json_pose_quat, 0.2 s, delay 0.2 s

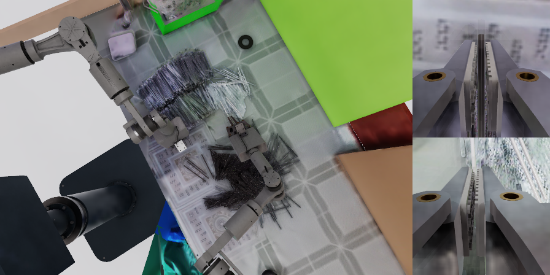R 633 -17 24, 10 70 -71, 99 -14 0, 2. L 426 14 42, 1 -14 -99, -100 0 -1, 5. Camera 466 -110 1049, 5 9 -99, 84 -54 -1
{"right": {"position": [0.633, -0.017, 0.024], "rotation": [0.252, -0.699, -0.604, -0.288], "gripper": 0.002}, "left": {"position": [0.426, 0.014, 0.042], "rotation": [0.047, 0.705, -0.705, 0.053], "gripper": 0.005}}

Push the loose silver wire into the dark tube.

{"right": {"position": [0.633, -0.017, 0.027], "rotation": [0.251, -0.698, -0.605, -0.289], "gripper": 0.001}, "left": {"position": [0.425, 0.015, 0.030], "rotation": [0.049, 0.706, -0.705, 0.054], "gripper": 0.000}}
